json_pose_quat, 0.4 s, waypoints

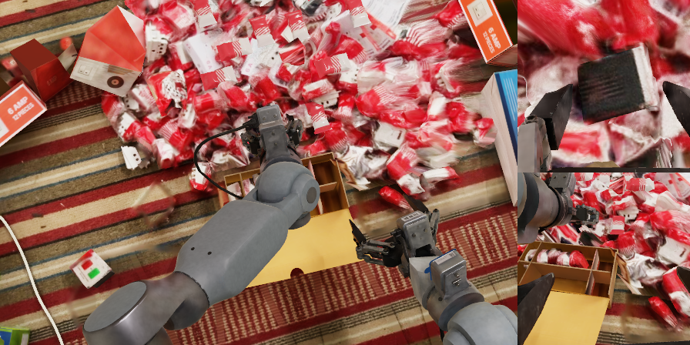R 302 -207 228, 81 12 -58, 13 -99 -1, 101. L 559 -103 52, 66 -11 -74, -8 -99 8, 73. Camera 139 50 1328, 24 -8 -97, -30 -95 0
{"right": {"position": [0.302, -0.207, 0.228], "rotation": [0.037, -0.887, -0.055, -0.457], "gripper": 0.101}, "left": {"position": [0.559, -0.103, 0.052], "rotation": [0.052, 0.932, -0.023, 0.357], "gripper": 0.073}}

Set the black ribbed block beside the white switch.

{"left": {"position": [0.560, -0.102, 0.049], "rotation": [0.051, 0.932, -0.022, 0.357], "gripper": 0.002}}
